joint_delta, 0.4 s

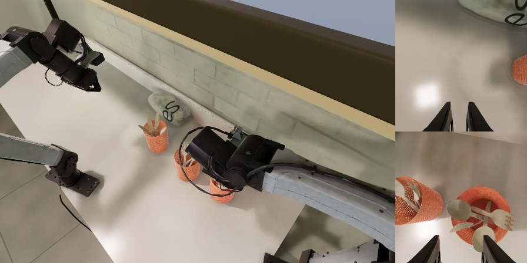R joints 78 82 73 -60 30 76, 147 -111 210, 55 21 -81, 1 -97 -24, 35. L joints -3 62 76 -74 0 0, 239 389 267, 49 -2 -87, -5 -100 0, 15. Camera -171 -170 713, 61 26 -75, 39 -92 0

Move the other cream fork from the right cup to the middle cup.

R536428375473561801509 L500500500500500500501
